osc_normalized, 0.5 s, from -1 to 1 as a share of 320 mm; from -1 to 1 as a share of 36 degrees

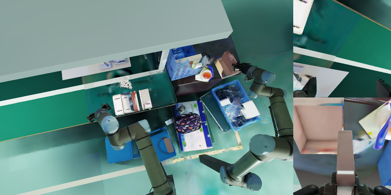R 875 -409 247, 67 9 -73, -14 99 -1, 22. L 652 679 415, 44 45 -78, -51 84 19, 88. Camera 461 381 1378, 22 -3 -97, -16 -99 0

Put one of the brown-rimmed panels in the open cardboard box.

[0.085, -0.311, -0.151, 0.016, -0.006, 0.028, 0.99, 0.000, 0.000, 0.000, 0.000, 0.000, 0.000, -1.00]
